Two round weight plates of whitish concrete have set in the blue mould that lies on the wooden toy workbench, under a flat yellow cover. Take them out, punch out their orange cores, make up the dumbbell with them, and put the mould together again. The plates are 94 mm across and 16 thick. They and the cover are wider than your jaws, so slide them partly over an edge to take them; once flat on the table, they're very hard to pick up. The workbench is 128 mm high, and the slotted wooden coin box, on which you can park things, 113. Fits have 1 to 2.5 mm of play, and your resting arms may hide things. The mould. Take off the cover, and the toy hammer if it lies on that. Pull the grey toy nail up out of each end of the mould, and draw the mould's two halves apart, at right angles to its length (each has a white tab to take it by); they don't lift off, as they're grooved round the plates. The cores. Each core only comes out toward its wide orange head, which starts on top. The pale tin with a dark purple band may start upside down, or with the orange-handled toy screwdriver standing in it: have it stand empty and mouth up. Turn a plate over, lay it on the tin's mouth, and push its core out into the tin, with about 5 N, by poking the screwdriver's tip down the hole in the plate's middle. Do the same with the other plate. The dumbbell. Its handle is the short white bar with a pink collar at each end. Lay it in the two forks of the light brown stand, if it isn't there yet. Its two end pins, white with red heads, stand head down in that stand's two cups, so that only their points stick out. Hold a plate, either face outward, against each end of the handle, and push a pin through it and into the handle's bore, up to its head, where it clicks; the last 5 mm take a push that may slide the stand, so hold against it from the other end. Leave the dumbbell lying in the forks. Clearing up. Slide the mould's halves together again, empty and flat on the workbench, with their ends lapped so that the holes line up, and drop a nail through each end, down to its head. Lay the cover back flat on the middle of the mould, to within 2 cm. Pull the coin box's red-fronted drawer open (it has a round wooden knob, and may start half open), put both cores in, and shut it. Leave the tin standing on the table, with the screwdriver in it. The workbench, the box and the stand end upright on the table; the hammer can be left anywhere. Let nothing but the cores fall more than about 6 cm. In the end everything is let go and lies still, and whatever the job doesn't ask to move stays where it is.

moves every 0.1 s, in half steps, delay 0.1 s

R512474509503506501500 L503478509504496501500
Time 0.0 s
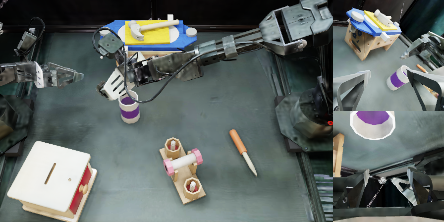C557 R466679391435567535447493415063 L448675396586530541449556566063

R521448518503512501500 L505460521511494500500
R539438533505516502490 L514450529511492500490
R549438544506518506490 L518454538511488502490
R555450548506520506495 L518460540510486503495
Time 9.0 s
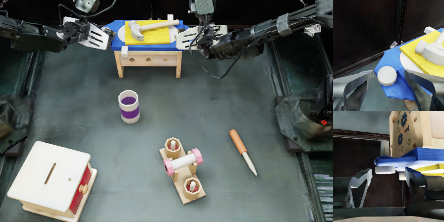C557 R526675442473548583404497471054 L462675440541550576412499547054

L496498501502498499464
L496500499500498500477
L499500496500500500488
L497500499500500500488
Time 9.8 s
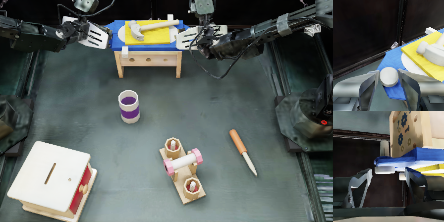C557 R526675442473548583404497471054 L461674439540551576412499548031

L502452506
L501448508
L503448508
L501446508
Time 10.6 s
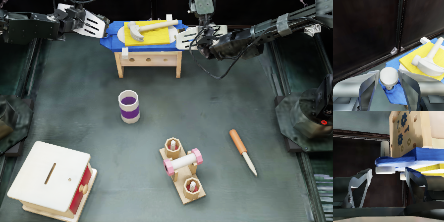C557 R526675442473548583404497471054 L460663439540551576412499547031

L505484507
L505484507
L506484506
L502488506
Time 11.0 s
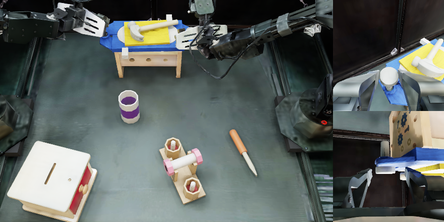C557 R526675442473548583404497471054 L461662440540550577412499547031

L503494503
hold
hold
hold
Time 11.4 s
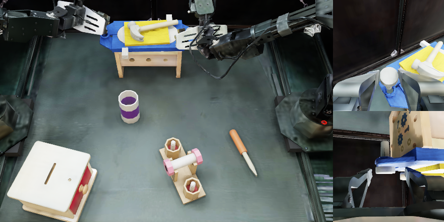C557 R526675442473548583404497471054 L461661440540550577412499547031

hold
L497482492500504487490
L495460487501508474490
L482458472498512465490
L471472459496514463490
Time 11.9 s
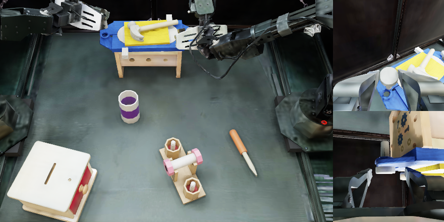C557 R526675442473548583404497471054 L461654438550543575414511550031

L466486444491518463490
L463496437490520465490
L460514429483522470490
L458530428478522474490
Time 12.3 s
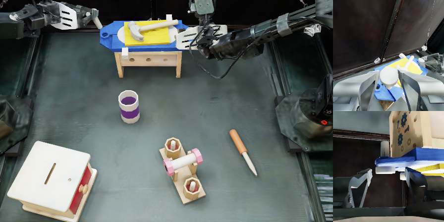C557 R526675442473548583404497471054 L455649429567532567426535558031

L471534449482516485490
L473550454478512493490
L472566450471512495490
L477560457471508495490
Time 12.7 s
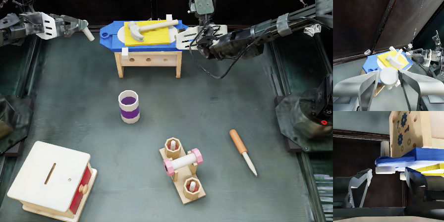C557 R526675442473548583404497471054 L450654420576532556436549559031

L479564463466506501490
L486554471475504507490
L479572469471506514490
L477578466465506516490
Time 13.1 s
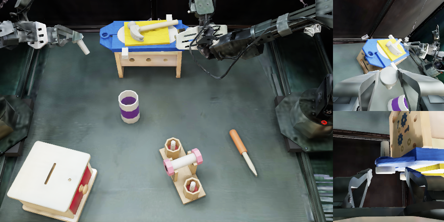C557 R526675442473548583404497471054 L447660414578539548439560552031

L475586466457502517490
L479582469454500520490
L479580469455500522490
L479576471454500525490
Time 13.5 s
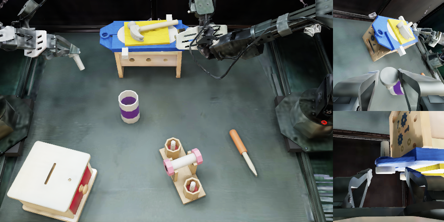C557 R526675442473548583404497471054 L443672409574557536433565536031

L483568474455498524490
L486558479458496525490
L488552479461498527490
L489548481461498528490
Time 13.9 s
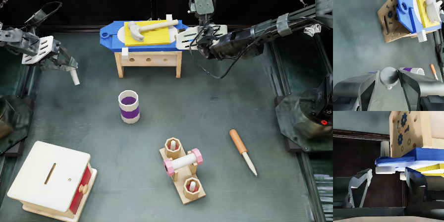C557 R526675442473548583404497471054 L440682405564574520423561519031

L487548481461498528490
L488548483462498530490
L488546483463498532490
L490544482465498533490
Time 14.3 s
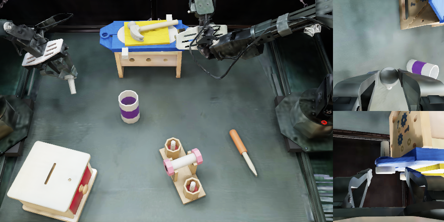C557 R526675442473548583404497471054 L438689402550587503413549505031

L489544481467498533490
L490542478468500537490
L490542478469502538490
L491540480473504537490
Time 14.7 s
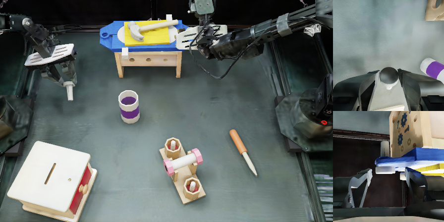C557 R526675442473548583404497471054 L436696400530594487405530497031

L491540482473502539490
L491540482477502542490
L494538483479504541490
L495528487487504528490
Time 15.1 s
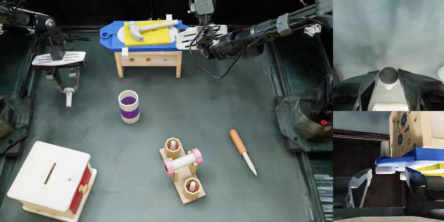C557 R526675442473548583404497471054 L434702398507596474400506496031

L497524491492502513490
L497524491496500506490
L499524490
L499524490
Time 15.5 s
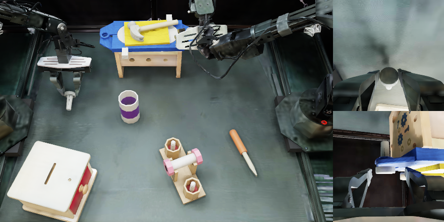C557 R526675442473548583404497471054 L434706398502596472400501496031

L496522489
L495522487
L493522486
L490518482495500504490
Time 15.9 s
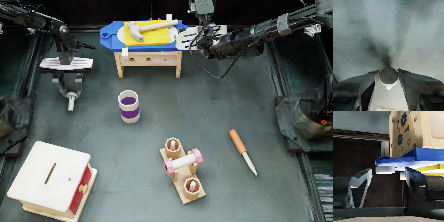C557 R526675442473548583404497471054 L435708399502596473400501497031

L489512481495500504490
L491508482495500504490
L490510482495500504490
L490510482495500504490
L490508482495500504490
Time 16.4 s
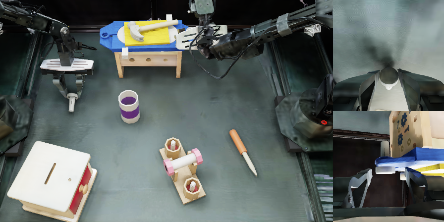C557 R526675442473548583404497471054 L435709399502596472400501497031

L493506486
L497502491
L498502494
L498502494
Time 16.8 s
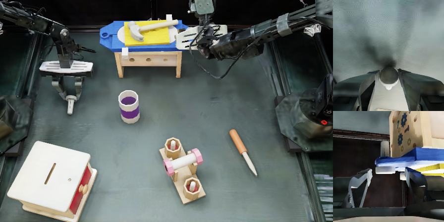C557 R526675442473548583404497471054 L434710397501596471400500497031

hold
hold
hold
L500500500500498500518
L500500500500498500518
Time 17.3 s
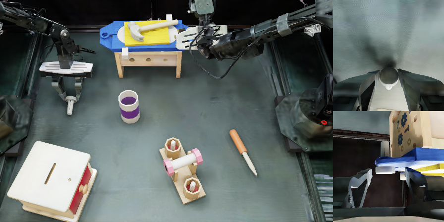C557 R526675442473548583404497471054 L434710397500595470400499497034

L500500500500500500512
hold
hold
hold
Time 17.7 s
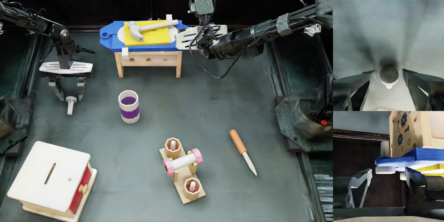C557 R526675442473548583404497471054 L434710397500595470400499497047

hold
L501466504502502499500
L504432505504506499500
L524406519512520492500
L540398530517532488500
L554398540521540486500
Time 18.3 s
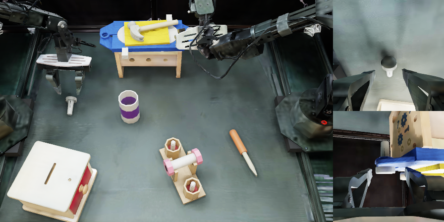C557 R526675442473548583404497471054 L436698398499596473400501506047

L561398547521542486500
L567400551520544485500
L568402550520544485500
L570404554522542484500
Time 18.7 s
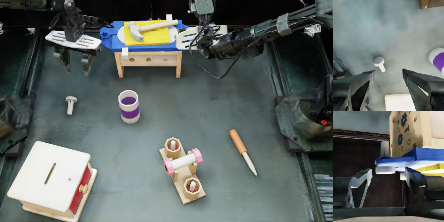C557 R526675442473548583404497471054 L446682406501599483405506531047

L570408554521542486500
L575412556521542486500
L580418559521542486500
L577434558519538487500
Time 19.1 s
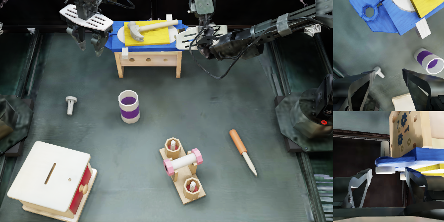C557 R526675442473548583404497471054 L458668414504600493417508555047

L574446555519534487500
L565456547515528488500
L568464548515528488500
L571472551517530488500
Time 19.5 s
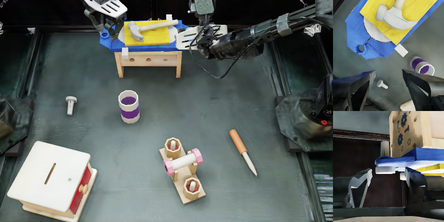C557 R526675442473548583404497471054 L469663422508600499429507570047

L568476548517528488500
L570482548514528486500
L573486551516530486500
L568490550514528486500
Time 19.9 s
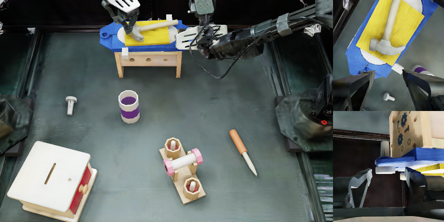C557 R526675442473548583404497471054 L480663430513599503443505582047

L563496548516526486500
L556502544514524486500
L550500540515522488500
L542496534513518489500
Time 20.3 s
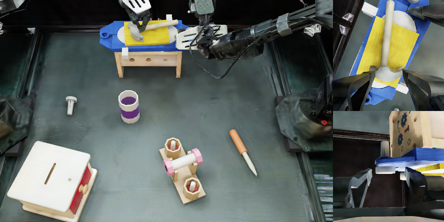C557 R526675442473548583404497471054 L489667436518598506456502590047

L529490524509512490500
L519492517507508491500
L514494514507504491500
L510496511506502494500
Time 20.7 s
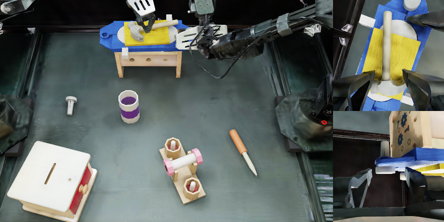C557 R526675442473548583404497471054 L492669439521597508461500592047

L505500509504502494500
L503502508505504496500
L503502508505504496500
L505502507505504496500
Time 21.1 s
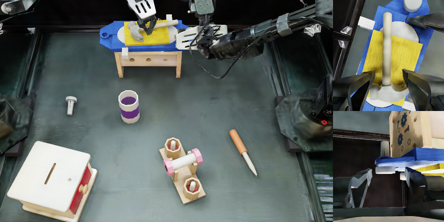C557 R526675442473548583404497471054 L493672439522597509462500593047

L505498507503504497500
L502492506
L501488508
L502484506502500495500
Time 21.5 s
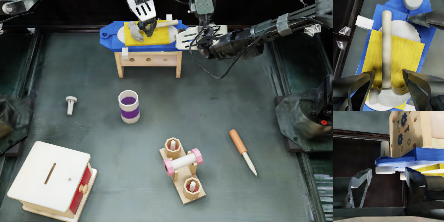C557 R526675442473548583404497471054 L493673439521597509463500593047

L502486506504500494500
L502486506
L500484506
L499482504
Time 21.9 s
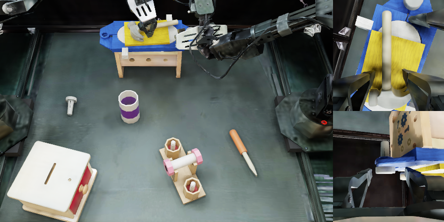C557 R526675442473548583404497471054 L493674439522597509464500593047

L499484504
L499488503
L500492500
L500494500
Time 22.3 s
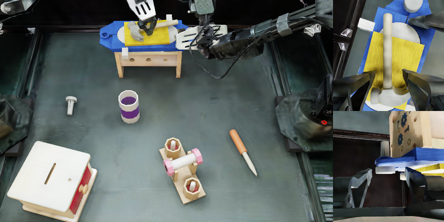C557 R526675442473548583404497471054 L493672440524597510463499593047

hold
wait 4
L500508500
L503514501498496501500
L500512500
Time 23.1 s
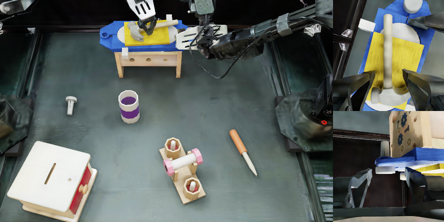C557 R526675442473548583404497471054 L493672440524597510463499593047

L500508500
L500508500
L500508500
L500508500498498501460
L501508502501498502460
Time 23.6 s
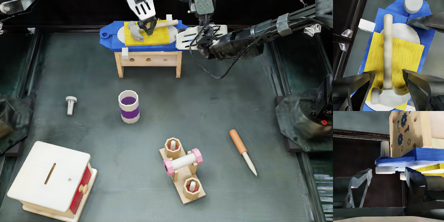C557 R526675442473548583404497471054 L493672440524597510463499593033

L501508502501498502472
L501506497498500501491
L501508497498500501492
L500506500500500500492
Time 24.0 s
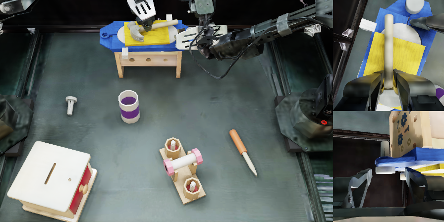C557 R526675442473548583404497471054 L493672440524596511462499592015

L497472499
L497438497
L470436494500498500490
L446442491501494497490
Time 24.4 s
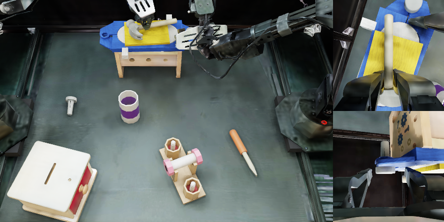C557 R526675442473548583404497471054 L492669439522597509462500593015

L432450492503492497490
L423466491503484497490
L420478490503476497490
L417484487503474497490
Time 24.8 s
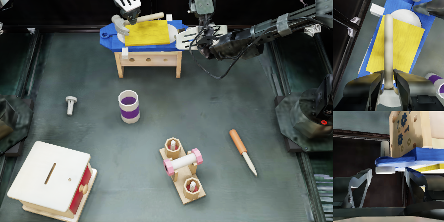C557 R526675442473548583404497471054 L479664437521597512454499589015

L440486491501482497490
L438490492501482497490
L431492490501478497490
L419492488501474497490
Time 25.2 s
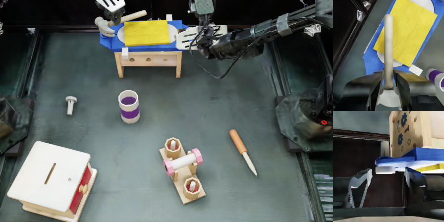C557 R526675442473548583404497471054 L467663435520597514443500582015

L440492493502480499490
L440500493502480499490
L433510490502478499490
L420512490502474499490
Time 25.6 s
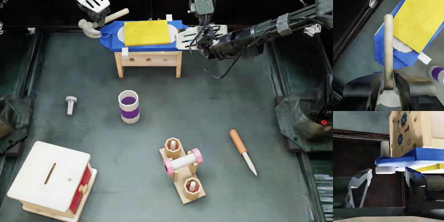C557 R526675442473548583404497471054 L456663433518597517432500573015

L440508493502482499490
L447522493502482499490
L444538492500478500490
L436548493501474502490
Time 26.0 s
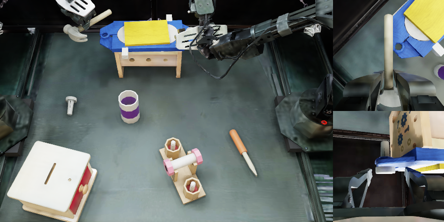C557 R526675442473548583404497471054 L445667431517597520423500563015

L454534497501480502490
L465544497500482500490
L469562496500478500490
L463576498501474502490
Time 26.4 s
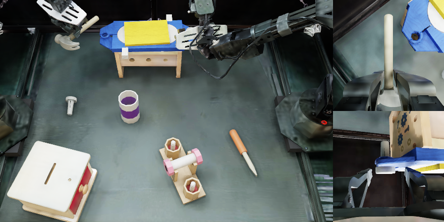C557 R526675442473548583404497471054 L438675431514597522415500552015

L473556497501482502490
L478558499501482502490
L482570498500478500490
L478584499499476503490
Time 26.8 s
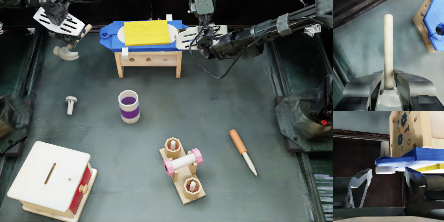C557 R526675442473548583404497471054 L434685430511596525408501539015

L482564498497484503490
L485562499498492505490
L487564498499496503490
L487564498
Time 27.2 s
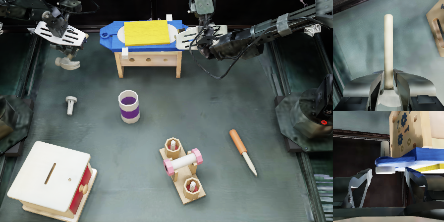C557 R526675442473548583404497471054 L432696430509596526405501532015

L487558498499496503490
L489544498
L492538496
L492534496
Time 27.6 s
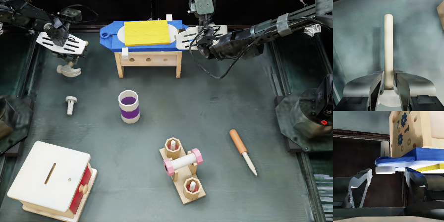C557 R526675442473548583404497471054 L431703430509596527405501530015

L492532496
L493528498
L494528496
L493528498
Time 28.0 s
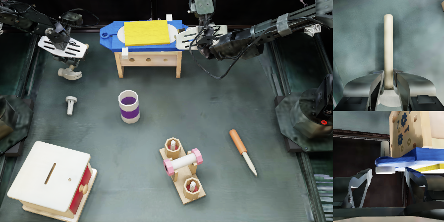C557 R526675442473548583404497471054 L431707430509596527405501530015

L492526496
L492522496
L492516496
L494512496
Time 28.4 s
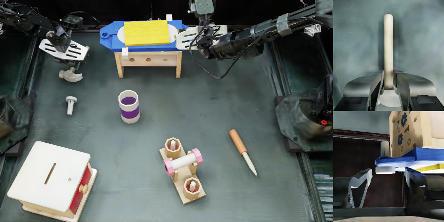C557 R526675442473548583404497471054 L431709430509596527405501531015

L492510496
L494510496
L492510496
L494508496
